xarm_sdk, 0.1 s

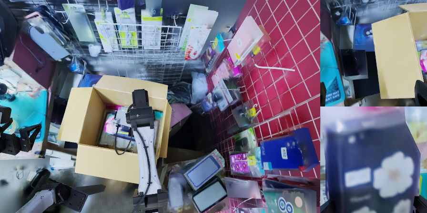R 387 2 217, 9 24 -97, 97 20 14, 70. L 215 288 430, 75 11 -65, 15 -99 -1, 91. Camera 205 -137 963, 37 9 -92, 34 -94 4
right.set_servo_cartesian([386.7, 1.8, 216.9, 171.7, -12.2, 103.2])
right.set_gripper_position(605)
left.set_servo_cartesian([215.2, 287.5, 430.5, -179.5, -49.3, 8.0])
left.set_gripper_position(783)

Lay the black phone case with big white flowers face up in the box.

right.set_servo_cartesian([383.0, -5.8, 193.4, 176.7, -10.0, 101.8])
right.set_gripper_position(542)
left.set_servo_cartesian([215.2, 287.5, 430.6, -179.5, -49.3, 8.0])
left.set_gripper_position(785)
